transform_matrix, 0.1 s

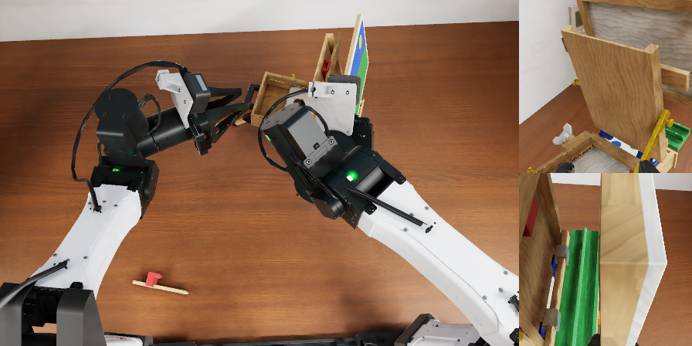R 357 -126 287, 77 -40 -49, -28 -91 31, 8. L 386 49 300, 39 -92 -2, -92 -39 4, 27. Camera 27 32 896, 37 -2 -93, -5 -100 0
right matrix: 0.569 -0.275 0.775 0.357 0.106 -0.910 -0.401 -0.126 0.816 0.310 -0.489 0.287; gripper: 0.008
left matrix: 0.043 -0.920 0.390 0.386 0.000 -0.390 -0.921 0.049 0.999 0.040 -0.017 0.300; gripper: 0.027

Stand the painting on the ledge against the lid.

right matrix: 0.566 -0.293 0.770 0.355 0.117 -0.897 -0.427 -0.126 0.816 0.332 -0.474 0.273; gripper: 0.000
left matrix: 0.017 -0.928 0.372 0.388 0.009 -0.372 -0.928 0.040 1.000 0.019 0.002 0.313; gripper: 0.028
